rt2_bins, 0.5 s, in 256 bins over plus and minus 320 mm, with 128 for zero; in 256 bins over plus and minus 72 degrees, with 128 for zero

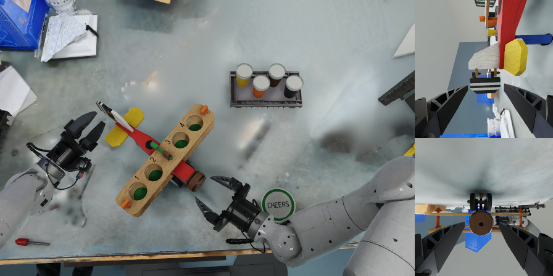R 306 -4 100, 62 74 -26, -77 64 0, 69. L 510 298 143, 77 -64 0, 0 1 -100, 82. Camera 120 6 1026, 34 -2 -94, -5 -100 0

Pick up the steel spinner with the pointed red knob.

0 127 126 129 128 128 128 56 128 128 128 128 128 128 19
